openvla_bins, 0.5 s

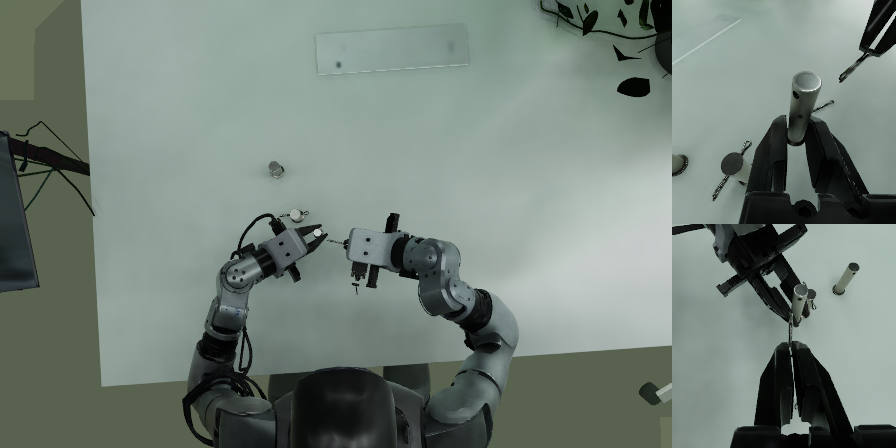R 24 35 968, -72 -9 69, 19 -98 7, 2. L -29 16 1019, 79 -42 45, 49 87 -5, 13. Camera 1113, 0 -5 -100

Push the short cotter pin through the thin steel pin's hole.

124 127 126 129 131 143 0 128 128 128 128 128 128 0
